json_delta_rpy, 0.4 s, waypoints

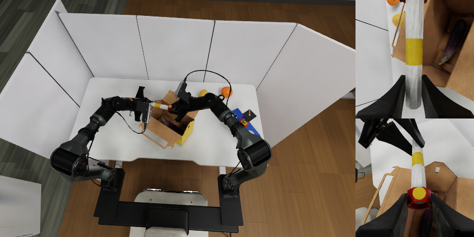R 294 7 297, 17 75 -64, 95 -29 -9, 29. L 321 119 283, 47 -52 -71, -78 13 -61, 20. Camera -153 -38 1067, 46 2 -89, 5 -100 1

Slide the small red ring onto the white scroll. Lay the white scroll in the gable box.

{"right": {"position": {"x": 4.1, "y": 12.0, "z": -0.7}, "rotation": {"roll": -0.5, "pitch": -0.5, "yaw": 0.1}, "grip": 0.17}, "left": {"position": {"x": -0.1, "y": -0.2, "z": 0.0}, "grip": 0.07}}
